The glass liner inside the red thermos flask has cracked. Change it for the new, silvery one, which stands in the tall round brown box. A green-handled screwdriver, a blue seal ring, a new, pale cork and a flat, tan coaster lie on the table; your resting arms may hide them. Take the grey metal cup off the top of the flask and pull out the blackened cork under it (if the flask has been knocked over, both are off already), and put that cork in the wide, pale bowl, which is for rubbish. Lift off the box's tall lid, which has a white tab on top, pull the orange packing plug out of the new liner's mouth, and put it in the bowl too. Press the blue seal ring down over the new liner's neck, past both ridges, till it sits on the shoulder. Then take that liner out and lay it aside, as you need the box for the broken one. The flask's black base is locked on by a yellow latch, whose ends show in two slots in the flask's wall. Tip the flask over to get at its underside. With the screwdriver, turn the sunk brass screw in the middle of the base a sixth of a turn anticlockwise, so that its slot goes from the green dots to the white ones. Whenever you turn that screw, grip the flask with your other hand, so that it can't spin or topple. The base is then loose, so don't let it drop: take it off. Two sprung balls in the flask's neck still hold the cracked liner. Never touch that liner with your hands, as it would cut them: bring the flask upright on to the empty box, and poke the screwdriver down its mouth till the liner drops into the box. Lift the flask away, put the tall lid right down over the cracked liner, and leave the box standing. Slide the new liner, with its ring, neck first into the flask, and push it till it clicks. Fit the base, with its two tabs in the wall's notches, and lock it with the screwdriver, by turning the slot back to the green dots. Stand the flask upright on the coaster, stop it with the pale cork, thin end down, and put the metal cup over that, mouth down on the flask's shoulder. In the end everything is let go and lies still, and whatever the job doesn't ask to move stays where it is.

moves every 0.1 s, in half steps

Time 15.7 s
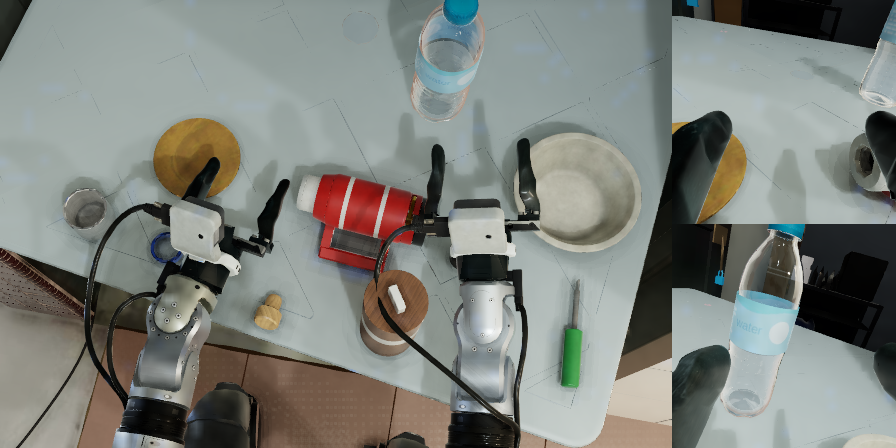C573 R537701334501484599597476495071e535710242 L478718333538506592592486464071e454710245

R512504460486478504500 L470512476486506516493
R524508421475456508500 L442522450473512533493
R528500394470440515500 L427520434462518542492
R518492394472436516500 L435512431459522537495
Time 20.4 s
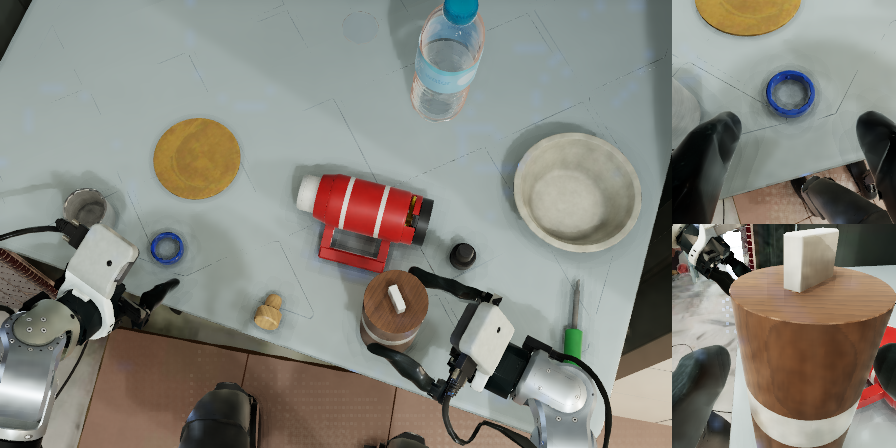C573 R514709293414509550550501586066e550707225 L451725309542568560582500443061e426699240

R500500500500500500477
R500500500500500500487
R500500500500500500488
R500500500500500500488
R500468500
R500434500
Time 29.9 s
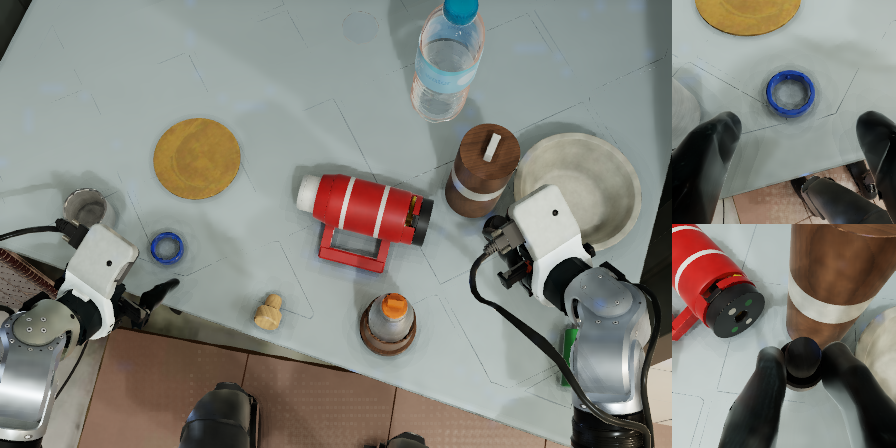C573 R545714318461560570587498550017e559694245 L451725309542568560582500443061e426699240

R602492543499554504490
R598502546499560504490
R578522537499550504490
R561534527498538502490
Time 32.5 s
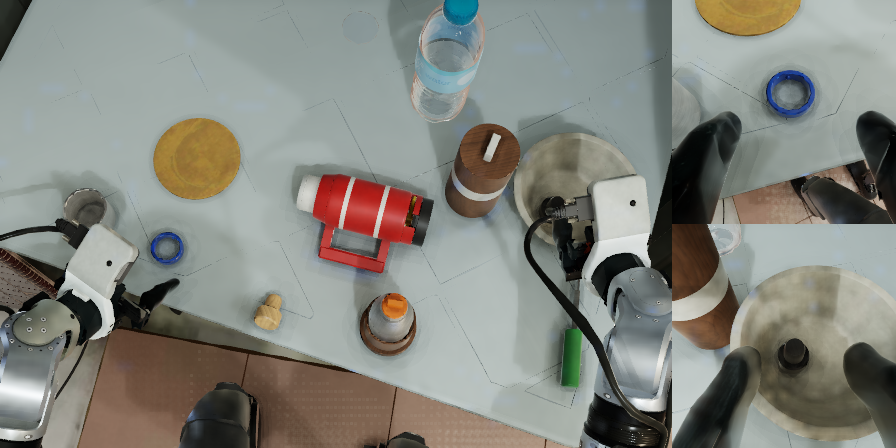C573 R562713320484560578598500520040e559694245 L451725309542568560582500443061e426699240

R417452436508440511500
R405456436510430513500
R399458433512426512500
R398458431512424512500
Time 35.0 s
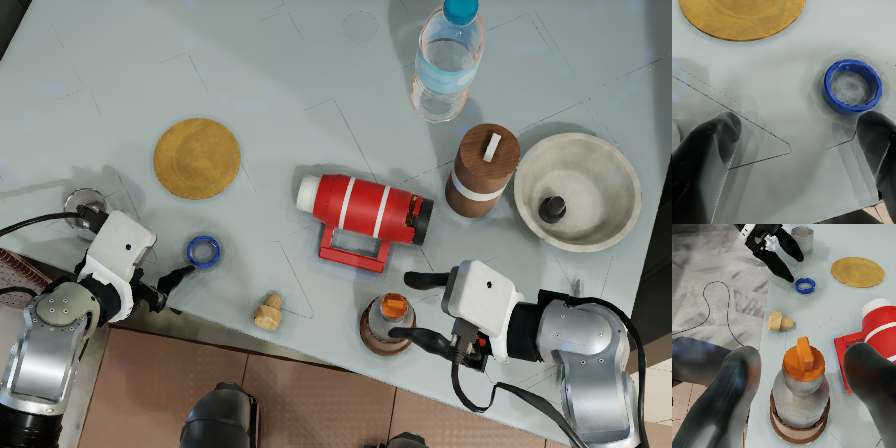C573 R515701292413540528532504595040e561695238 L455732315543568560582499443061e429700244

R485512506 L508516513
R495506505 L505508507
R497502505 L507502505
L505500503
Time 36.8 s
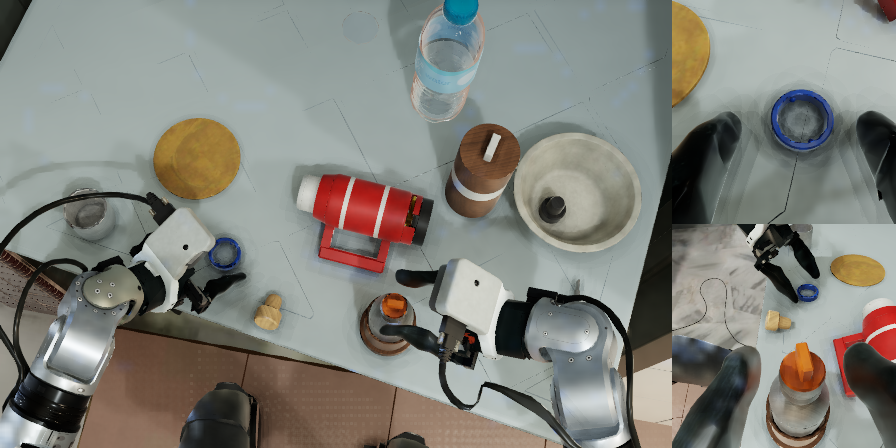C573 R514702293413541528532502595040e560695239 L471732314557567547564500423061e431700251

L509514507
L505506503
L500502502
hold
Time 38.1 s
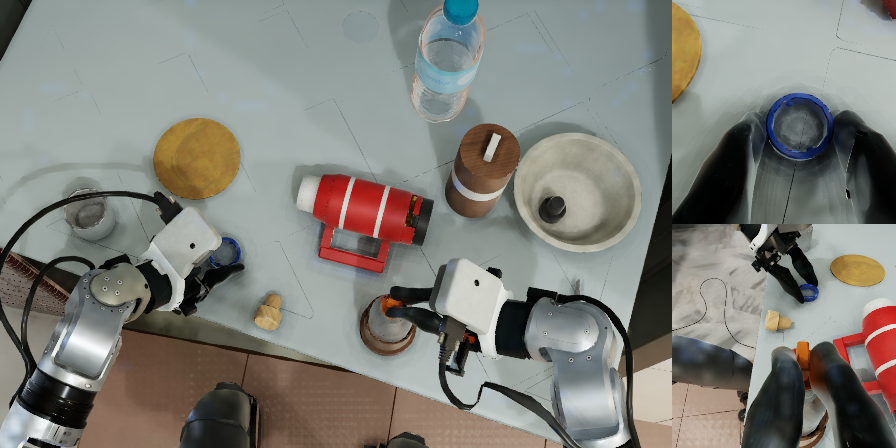C573 R514702293414541529532502595005e561695239 L472732315557567547563500422035e432700252

R500456500 L528418486499514496490
R531458516498518498496 L562398468501532492490
R559472531494534499496 L588406452500544488490
R589504553491550497496 L601420444498554490490
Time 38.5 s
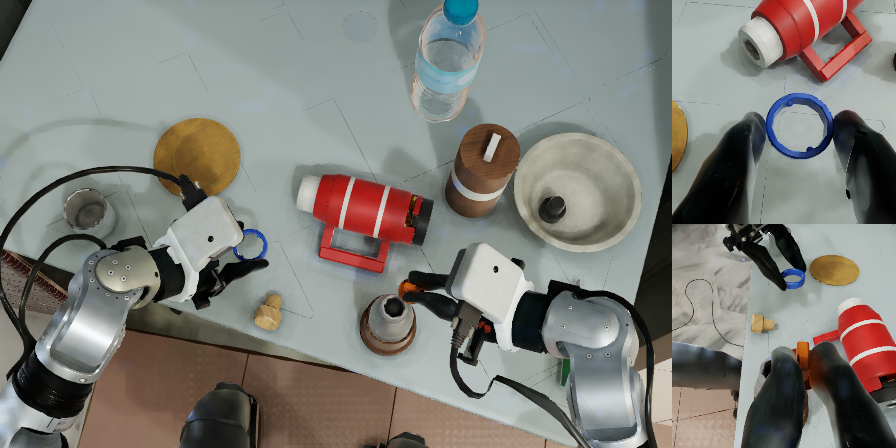C573 R519697297418544538543503590005e562692240 L483715311568563537547500412035e432695258

R605524565491560497496 L604428440497556492490
R618538569491566495496 L604438438496554499490
R626544570491568493496 L608446437494554503490
R626544568493568493495 L611454434495554509490
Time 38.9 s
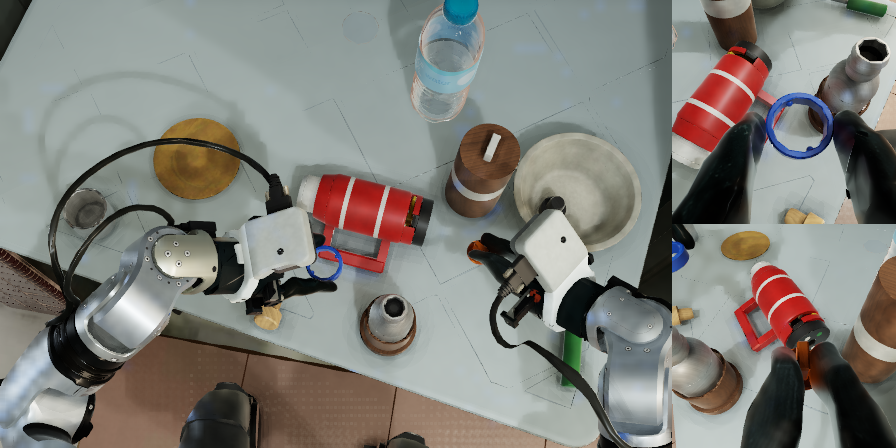C573 R538703309439548562573506568005e562692240 L503702302578562513514502401035e439689270

R625546566493568493495 L610460437496554513490
R625542564495568493495 L580488451494538513490
R627542562497570490495 L552510468494526511490
R607548548497558492495 L522522485495512507490
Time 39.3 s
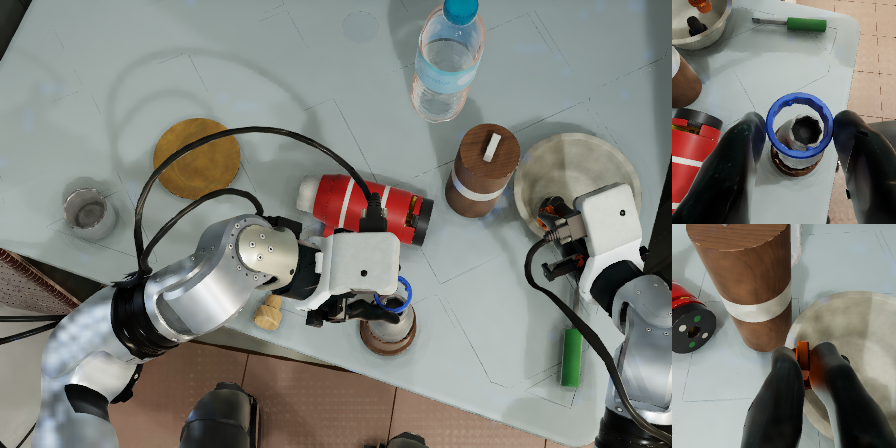C573 R558712320469553579594504534005e560694243 L517699294574567494491501400035e449683278

R587552537497546492495 L509518495498506502490
R556552522499528494495 L502510500
R534548513501516496495 L502504502
R517532505501506496495 L503498504
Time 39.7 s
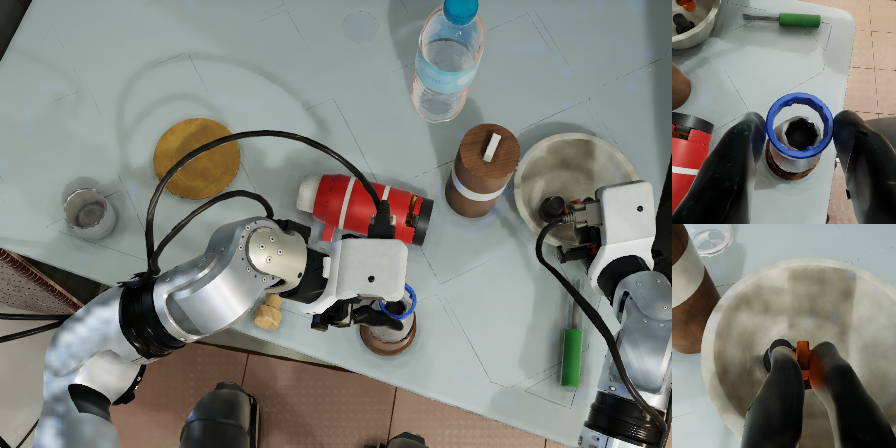C573 R566721324484555582598502518005e557695246 L518701293573567492489500401035e450684278

R510522500 L501498504
R506510499
R502506500
R502504498
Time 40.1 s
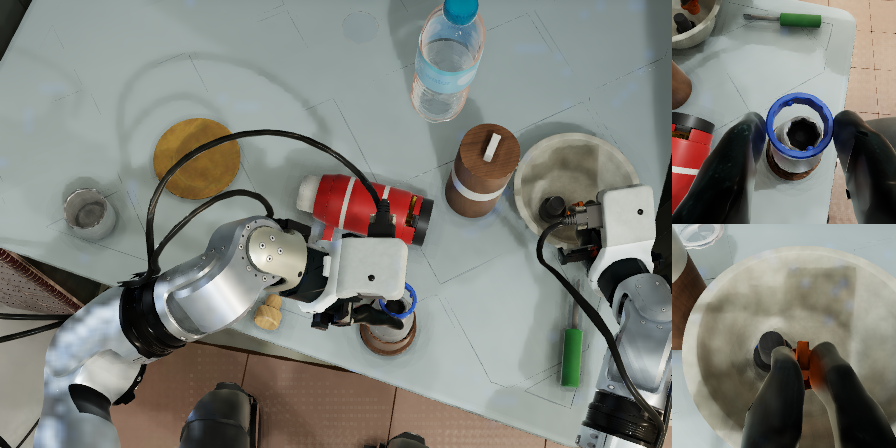C573 R567723324485555582599502517005e556696246 L518701294573567492489500401035e450684278

hold
hold
hold
hold
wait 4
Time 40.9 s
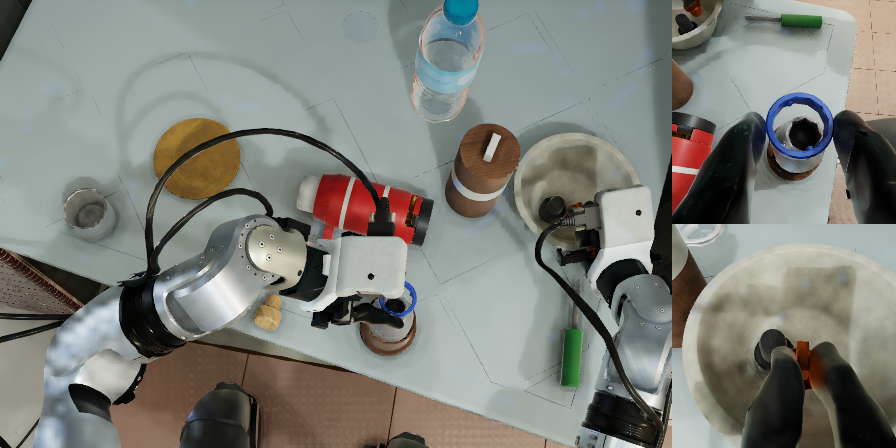C573 R567723324485555582599501517005e556696246 L518701294574567492489500401035e450684278

R502500500500500500529
R502498500500500500529
R500500500500500500521
hold
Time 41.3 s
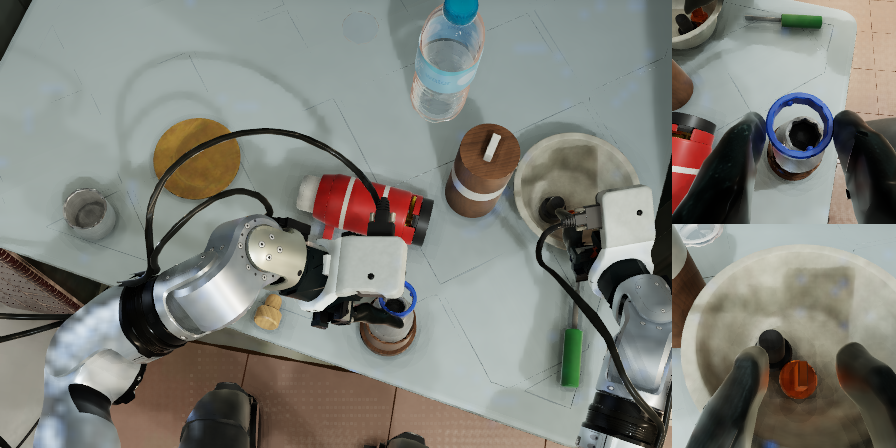C573 R567723324485555582599501517033e557696246 L518701294574567492489500401035e450684278

hold
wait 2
R502480488 L499508494500500502490
R504460475 L497516490499498504490
R503462479 L497516492
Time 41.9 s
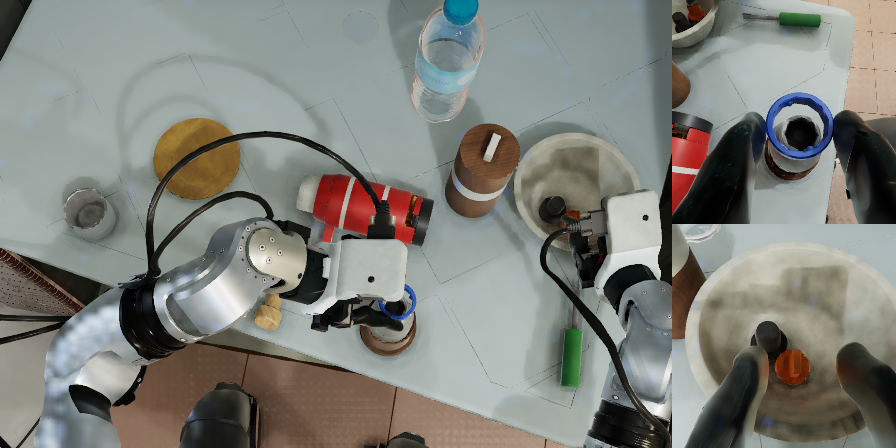C573 R568720321487556582599499517033e558695244 L518702293573568492489500401035e450684277

R500460484 L497520494
R499464482 L497522496
R503462479 L499524496
R500472486 L500516498
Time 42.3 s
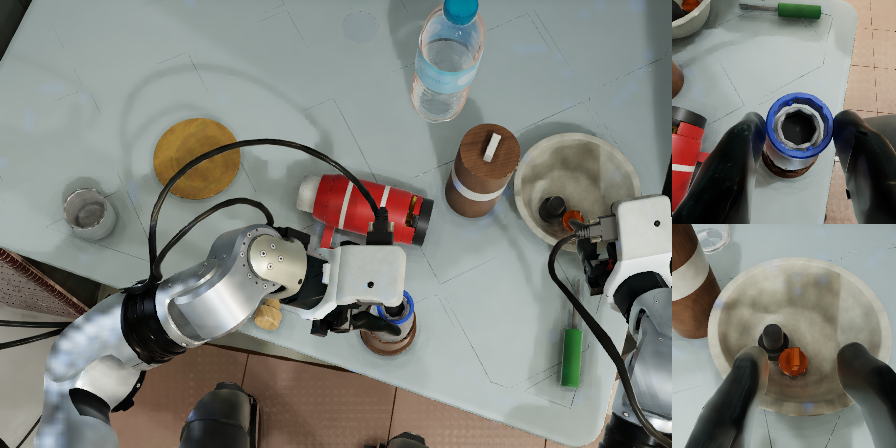C573 R568714318487556582599499517033e560695242 L517704293573568492490499401035e449686276

R501484494 L500520498
R502492498 L498524498
R502496500 L498526498
R502496500 L500518498
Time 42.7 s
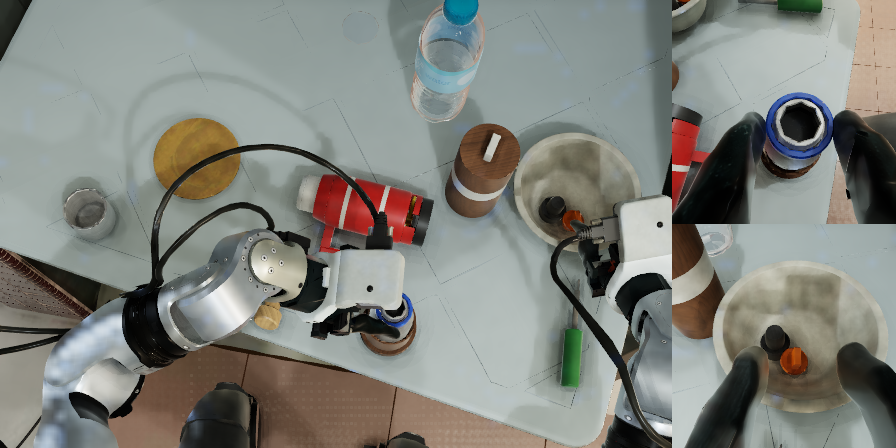C573 R568713318486556582599500517033e560694241 L517707293573568492490499401035e449687276

R502496500 L500516500
R502496500 L500518498
L500522498
L498522498
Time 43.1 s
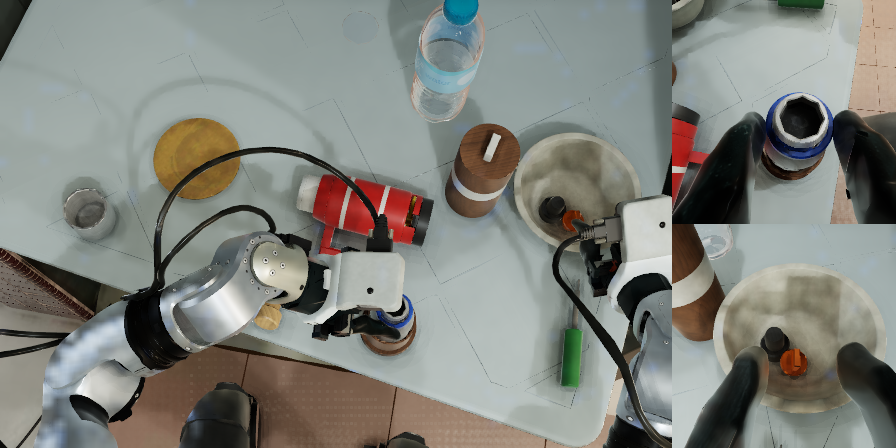C573 R568713318486555582599500517033e560694241 L517710293573568492490499401035e449688275

L498516498
L500508498
L498508498
L498508498
L497508496
L497508496
L498508498
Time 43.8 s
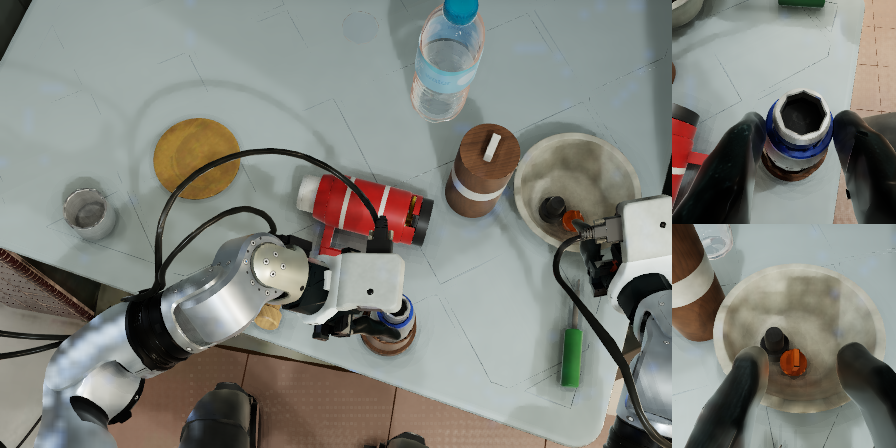C573 R569713318486555582599500517033e560694241 L518710293573568492489500401035e449688275

L498508498
L498508498
L498508498
L496508499
L496508499
L496508499
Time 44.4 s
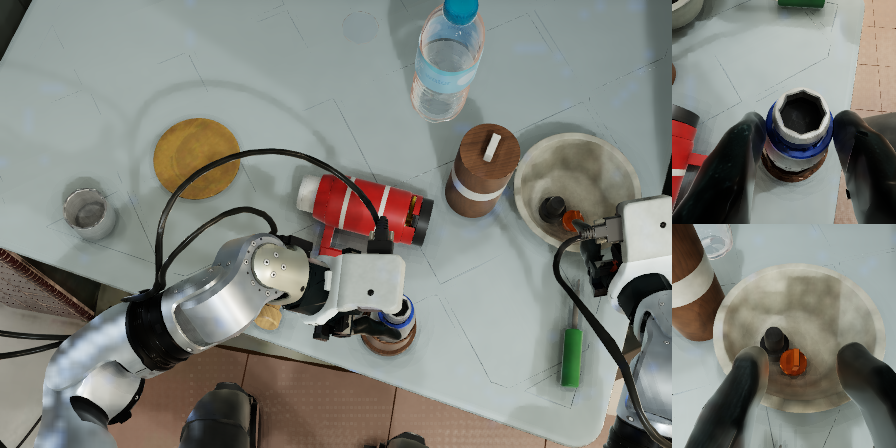C573 R569713318486555582599500517033e560694241 L518710293573568492489500401035e449689275

L496508499498500502520
L496508499498500502520
L498502498498500502513
L503490504
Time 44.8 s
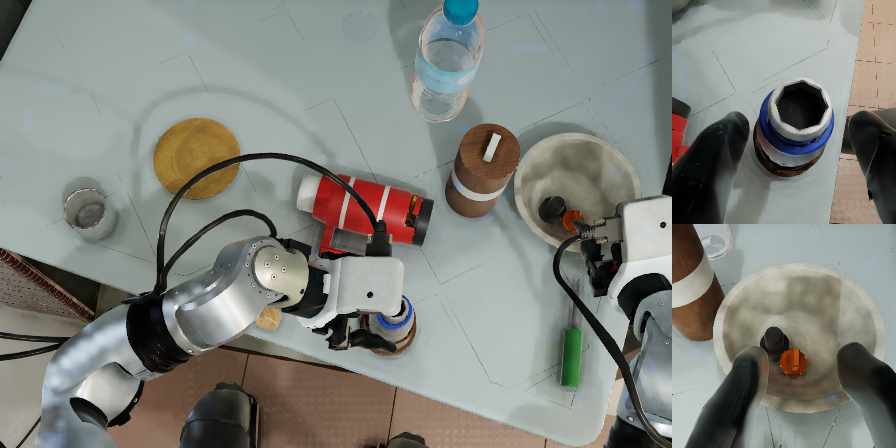C573 R569713318486555582599500517033e560694241 L517712292572569492490498401053e449689274

L503490504
L502492502
L502494502
R457504470513478506517 L490462503500500498500
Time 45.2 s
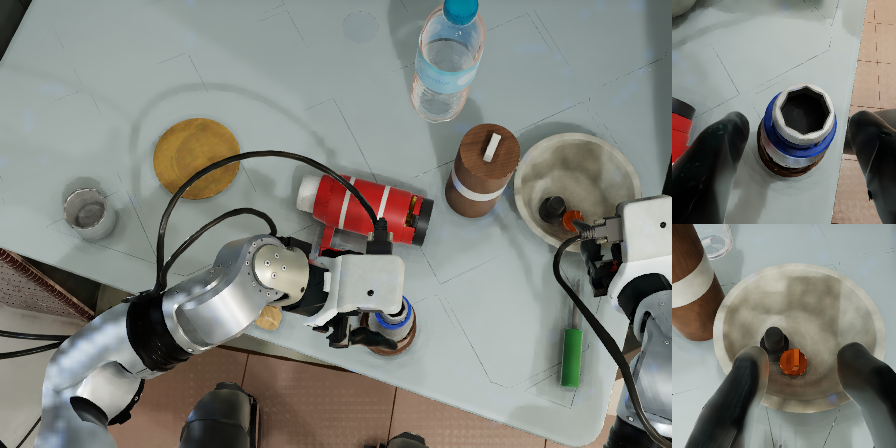C573 R568714317485555582598501518037e560695239 L517711293572569493490500400053e449688275

R412508439524454514517 L477432508500496498500
R381500421535438519525 L488434530485478494500
R373484424541434520517 L510456549472464490500
R376486420544434522509 L527478573460448490506
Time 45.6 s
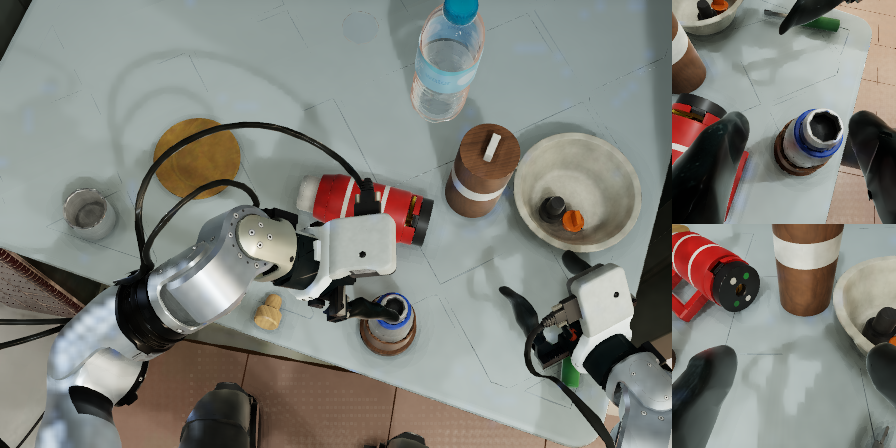C573 R549717303451538579586507550064e557702225 L517700299575566498504492400054e452684278

R379490413542434522500 L529486587458442490506
R392494415538440523500 L532490588456438491506
R403498420534446521500 L528494591456438491500
R426504439523462517500 L521500584456438493500
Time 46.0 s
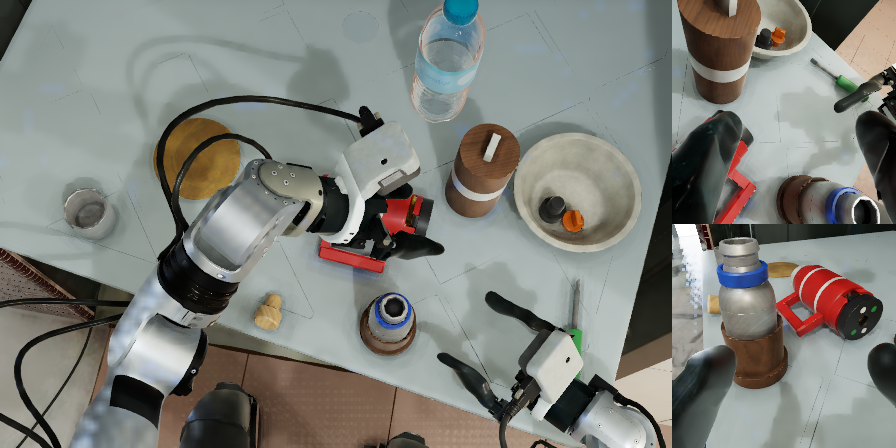C573 R532715289423514563564503577065e552706218 L524697314579560510536467413060e464680279

R449504455516474512500 L514506577457438494500
R472504474507486507500 L505510560455440497505
R484504486501492506500 L501514548455442497505
R491504491 L493518535455444497505
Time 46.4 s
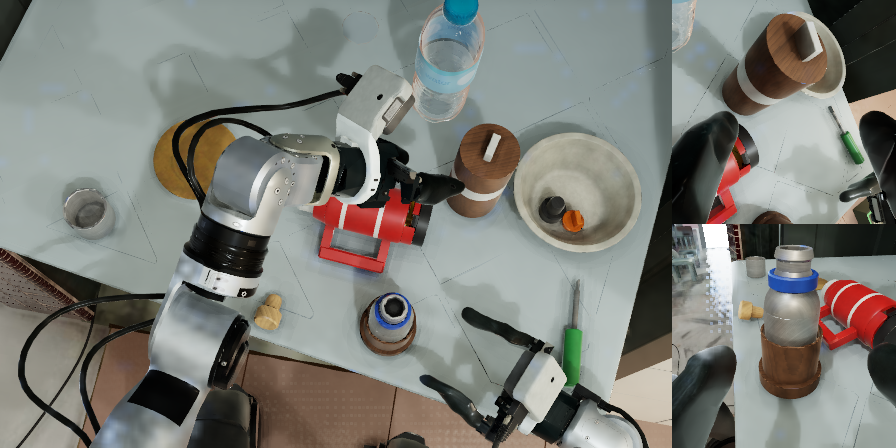C573 R528715285418508557557500582065e550707217 L525697325575562523562446443065e473673280

R491504493 L492520528455444497500
R491504495 L487518520455444497500
R493504495e509494493 L486516514455446497500
R495504497e509492493 L483514507455446495500
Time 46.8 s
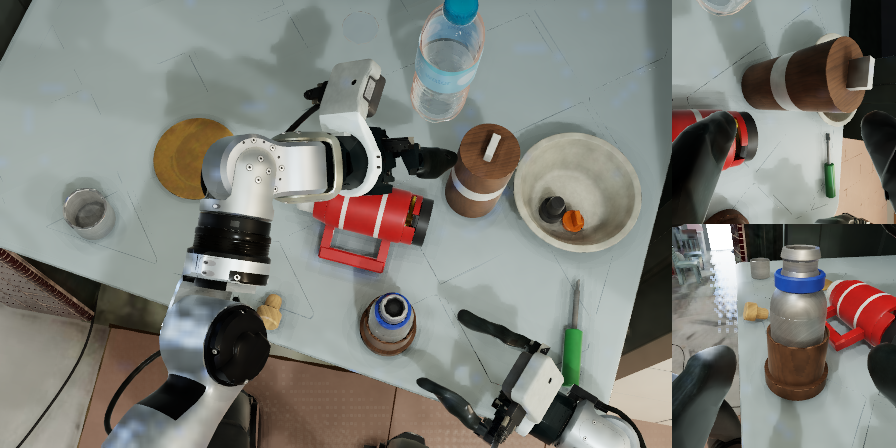C573 R527716285417508555556501583065e550707217 L522702329566569530574435485067e477671279

R498502498 L480512503457446494500
L474512502457446496500
L466510505459444498500e524510482
L465514499457446498500e524510482
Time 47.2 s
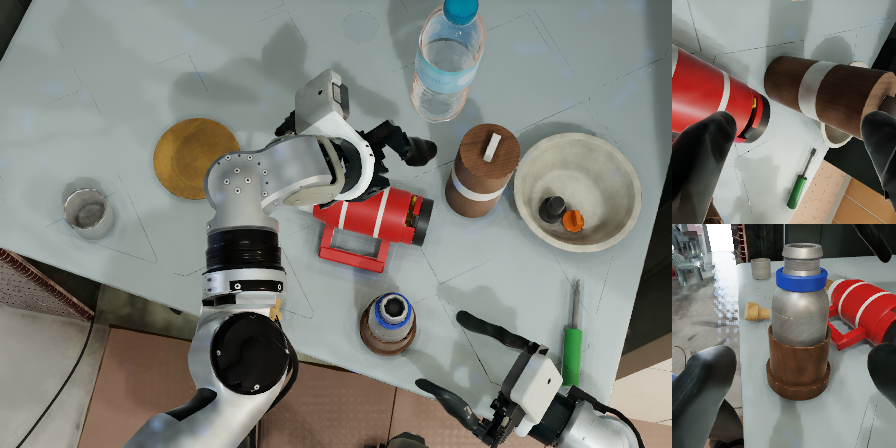C573 R527716285417507556556502583065e551706217 L518706328557576530571436529067e482673275

L465514495459446496500
L462514492457446498500
L460514490459448498500
L460514488460448500500
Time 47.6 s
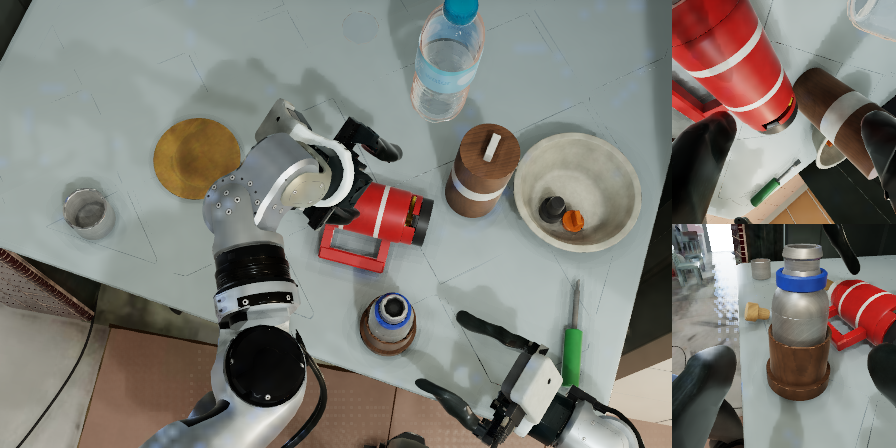C573 R527716285417507556556502583065e551706217 L511711326549584524553449568067e486674272

L457516486458448500500
L464512487464454501500
L466510489468460501500
L477502493480474503500
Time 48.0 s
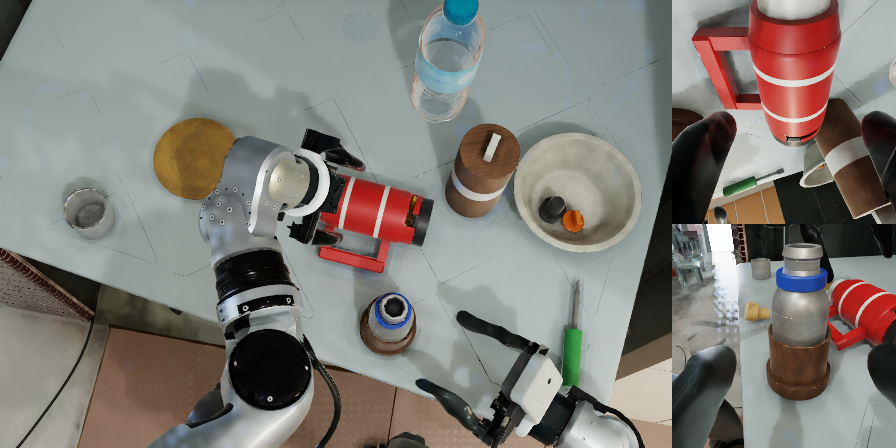C573 R527716285417507556556502583065e551706217 L504716322545588515529470591067e488673271

L484496500488484504500
L491490505499494504500e503484504
Re508494497 L497488509505500505500e502484502
Re508494497 L497488509507504507500
